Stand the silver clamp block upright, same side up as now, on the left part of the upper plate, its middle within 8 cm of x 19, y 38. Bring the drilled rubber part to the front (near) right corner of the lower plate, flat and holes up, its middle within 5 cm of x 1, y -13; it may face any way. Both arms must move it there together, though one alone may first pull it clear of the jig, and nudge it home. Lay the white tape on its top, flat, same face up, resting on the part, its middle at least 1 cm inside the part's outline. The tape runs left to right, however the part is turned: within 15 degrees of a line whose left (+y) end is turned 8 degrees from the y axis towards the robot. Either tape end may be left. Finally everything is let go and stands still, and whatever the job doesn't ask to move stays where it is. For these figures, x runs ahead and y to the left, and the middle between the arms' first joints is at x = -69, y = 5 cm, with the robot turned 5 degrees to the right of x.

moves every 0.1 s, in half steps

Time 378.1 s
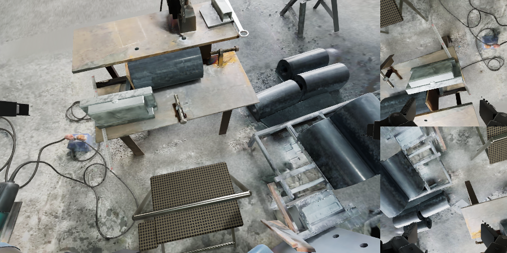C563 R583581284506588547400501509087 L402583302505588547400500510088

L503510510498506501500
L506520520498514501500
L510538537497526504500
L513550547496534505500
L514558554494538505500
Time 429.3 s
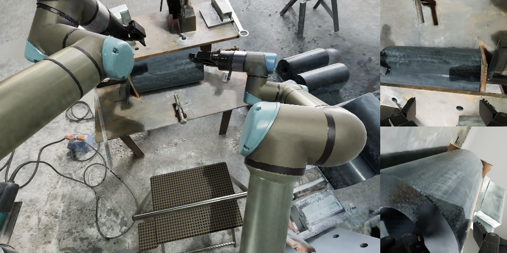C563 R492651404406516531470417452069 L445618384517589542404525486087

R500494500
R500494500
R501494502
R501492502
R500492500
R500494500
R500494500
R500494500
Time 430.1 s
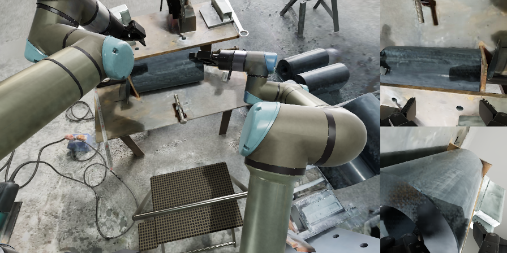C563 R492650404406516531470417452069 L445618384517589542404525486087

R500496500
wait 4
R500498500
hold
R501498502
R501498502500498500500
hold
R501498502
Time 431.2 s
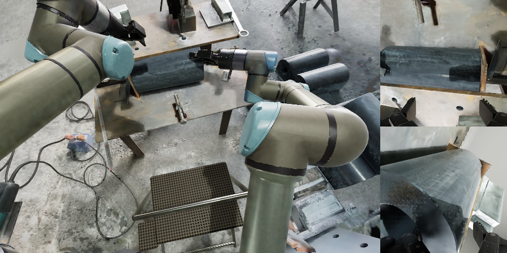C563 R493650405406516530470417452070 L445618384517589542404525486087

hold
R499498503
hold
R499498503
R499500503500498500500
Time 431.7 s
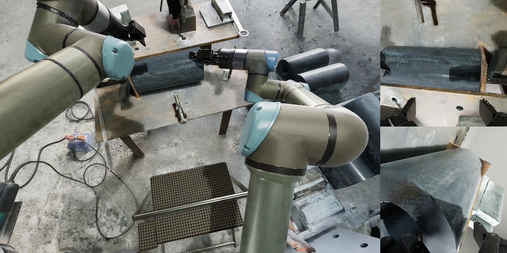C563 R493649405406516530470417452070 L445618384517589542404525486087

hold
hold
hold
R499500503
hold
R499500503502498499500
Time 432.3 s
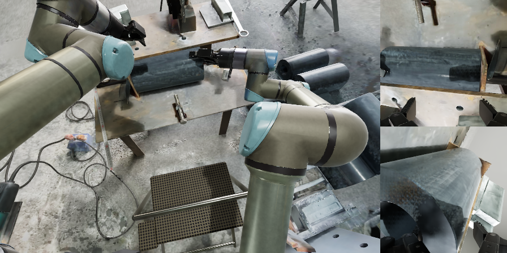C563 R493649405406516530471417452070 L445618384517589542404525486087

hold
R501500502
hold
R502500504
hold
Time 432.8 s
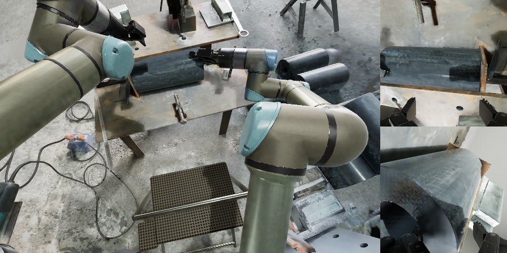C563 R493650406406516529471418452070 L445618384517589542404525486087

R500500504500498500500
hold
hold
hold
R501500502
hold
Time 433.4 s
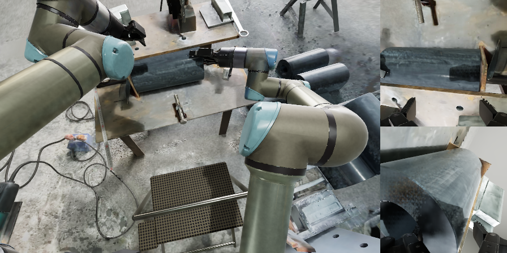C563 R493650406406516528471417452070 L445618384517589542404525486087

R502500504
hold
R502500504500498500500
hold
hold
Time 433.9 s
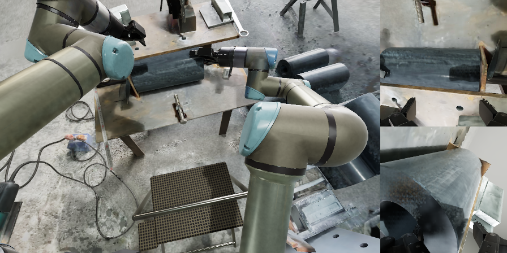C563 R493650407405516528472417452070 L445618384517589542404525486087

R501500502
hold
R502500504502498499500
R500500504
hold
hold
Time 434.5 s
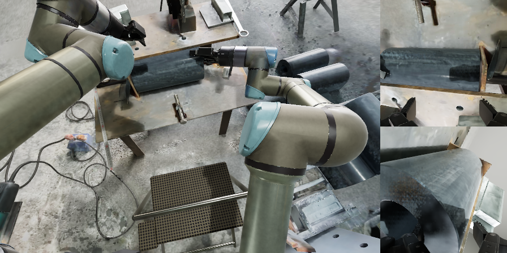C563 R493650407405517527472417451070 L445618384517589542404525486087

hold
R501498502
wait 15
R501498502
R501496502
R501496502
R501496502
R501494502
R501494502
R501494502501498502500
R501494502
R501494502
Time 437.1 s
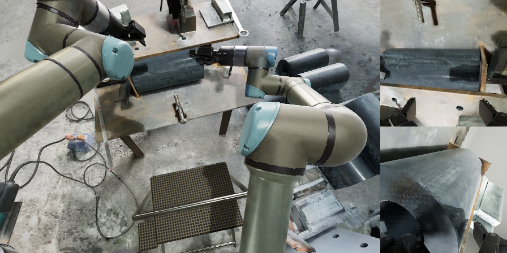C563 R493650408405517527472417452070 L445618384517589542404525486087

R501496502
R501496502502498499500
R501496502
R501496502
R502494504
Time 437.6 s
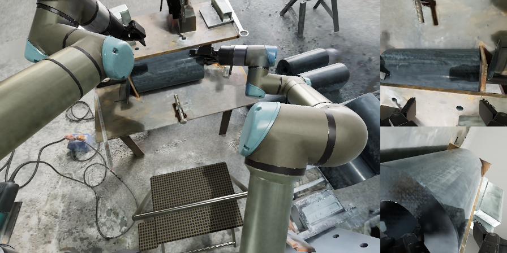C563 R493650408405517526472417451070 L445618384517589542404525486087

R502494504503498501500
R502494504
R502494504
R502494504
R502496504500498500500
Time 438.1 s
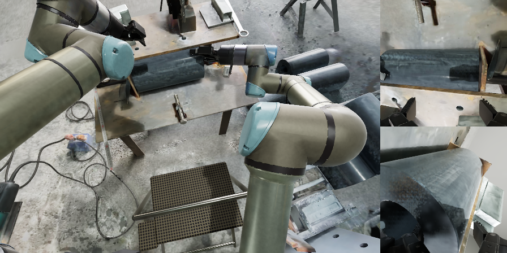C563 R493650409405516525473417451070 L445618384517589542404525486087

R501496502
R501496502
R501496502
R501496502
R503496501
R503496501
R501496502
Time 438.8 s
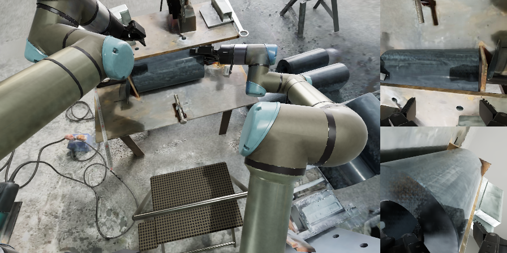C563 R493650409405517525473417451070 L445618384517589542404525486087

R501496502
R501496502
R503496501
R503496501
R503496501
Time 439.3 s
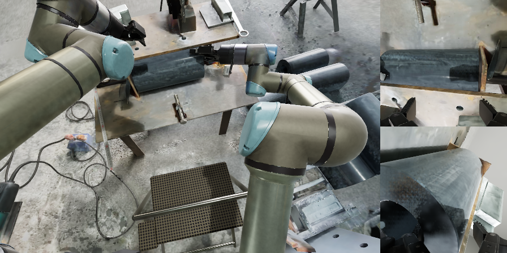C563 R493650409405517525473417451070 L445618384517589542404525486087

R503496501
R503496501
R503496501
R503496501
R503496501 L490514485501494502485
R503496501 L482530469505486504485
R503496501 L469546448505476506462
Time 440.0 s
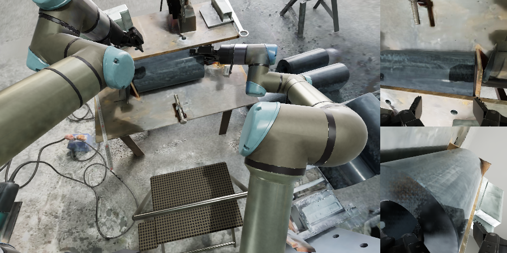C563 R493650409405517525473417451070 L442622381513589544405524481072

R503496501 L465550441508472507476
R503496501 L461554437508470507460
R503496501 L464556438511470508471
R503496501 L466560448509470509460
R503496501 L469562457509470509470
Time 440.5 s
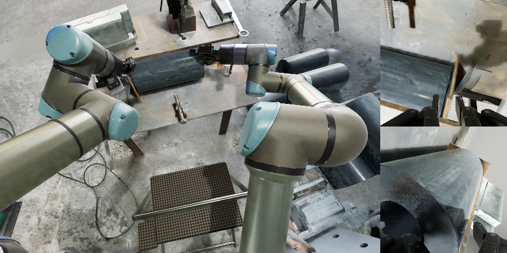C563 R493650409405517525473417451070 L434635367496586551410520460018

R503496501 L477562476505480506474
R503496501 L484562486504490503490
R503496501 L492566502
R503496501 L494568510
R503496501 L497568520
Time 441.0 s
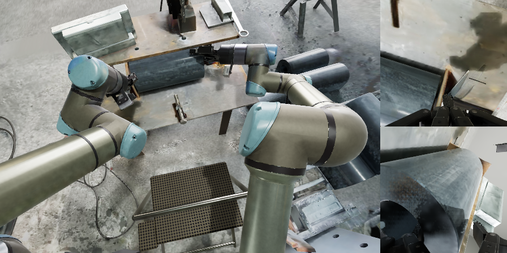C563 R493650409405517525473417451070 L431649366491584553413519455000

R503496501 L498568521
R503496501 L498564521
R503496501 L497558520
R503496501 L497534513
R503496501 L498514505
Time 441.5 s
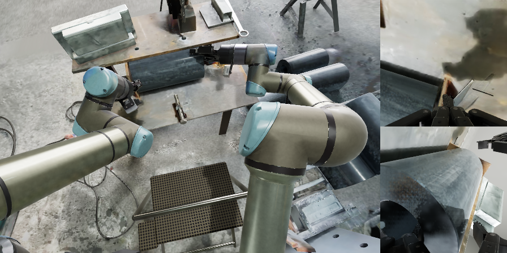C563 R493650409405517525473417451070 L431661370491585552413519455000

R503496501
R503496501
R503496501
R503496501
R503496501
R503496501
R503496501
R503496501
R503496501
R503496501
R503496501
R503494501 L500504504
R503494501 L502508508
R503494501 L500512509
R503494501 L501510506
R503494501 L498508505
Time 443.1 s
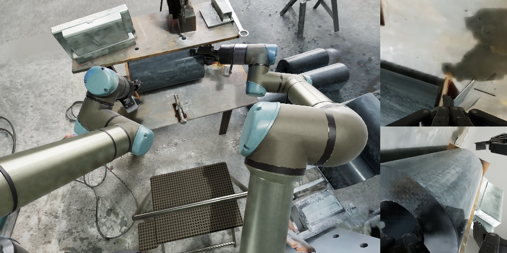C563 R493650409405517525473417451070 L431662372491585553413519455000

R503494501 L501508506
R503494501 L499510507
R503494501 L501510506
R502494499 L500508504
R503494501 L500508504
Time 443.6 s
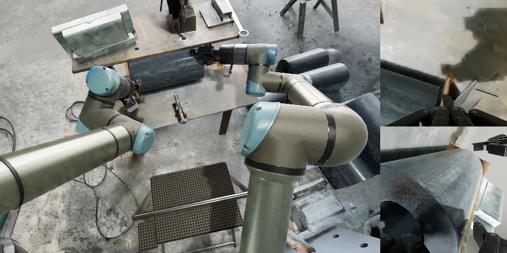C563 R493650409405517525473417451070 L431664373491585553413519455000

R503494501 L500508504
R501494502 L500508504
R501494502 L501506502
R501494502 L499506503
R500494500 L499506503
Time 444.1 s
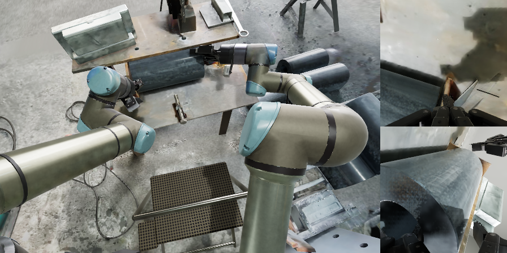C563 R493650409405517525473417451070 L431665374491585553413519455000

R500500500 L500500500
L500500500
R498510501
R495518503
R495518503
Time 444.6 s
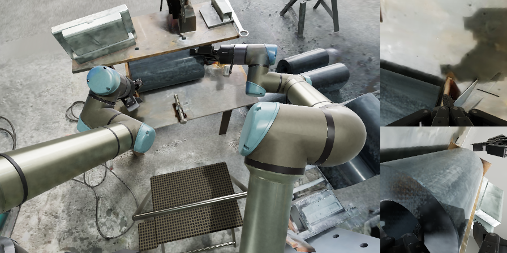C563 R493650409405516525473418450070 L431664374491585553413519455000

R496516502
R497516499496500500510
R497516499496500500510
R496516497496500500510
R496516497
